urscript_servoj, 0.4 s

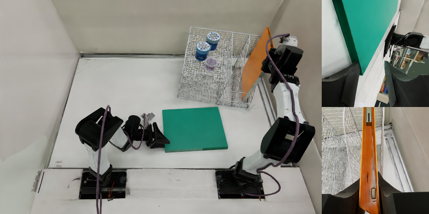R joints -20 90 77 -8 -9 1, 466 -443 272, 92 -17 -34, -20 -98 -6, 14. L joints -32 105 17 58 47 -68, 167 24 32, 10 -93 -34, 6 -34 94, 41. Camera -170 42 953, 51 0 -86, -1 -100 -1
servoj([-0.3485, 1.5645, 1.3514, -0.1396, -0.1600, 0.0149]) # right
rq_move(215) # right
servoj([-0.5651, 1.8352, 0.2960, 1.0052, 0.8168, -1.1802]) # left
rq_move(136) # left

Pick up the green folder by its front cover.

servoj([-0.3480, 1.5685, 1.3558, -0.1670, -0.1613, 0.0102]) # right
rq_move(255) # right
servoj([-0.6045, 1.8781, 0.3157, 1.0605, 0.7751, -1.2163]) # left
rq_move(135) # left
